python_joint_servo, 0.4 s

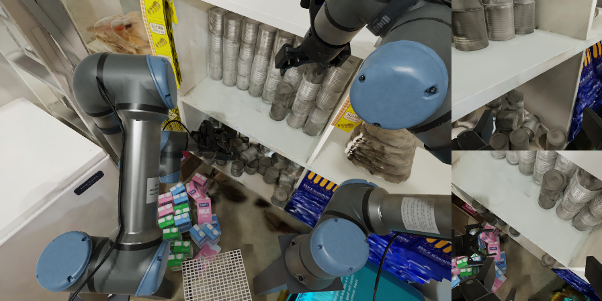R joints -43 -53 -111 -86 69 43, 371 -239 423, 47 -2 -88, 0 -100 3, 88. L joints -95 -145 -125 37 23 49, 454 -115 10, 15 -94 -31, -99 -16 0, 88. Camera -104 -16 767, 57 -6 -82, -5 -100 4
right.servo_j([-0.744, -0.928, -1.939, -1.507, 1.198, 0.747])
right.gripper.move(0.088)
left.servo_j([-1.660, -2.523, -2.184, 0.644, 0.402, 0.861])
left.gripper.move(0.088)

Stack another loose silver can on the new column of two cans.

left.servo_j([-1.712, -2.770, -1.939, 0.777, 0.581, 0.685])
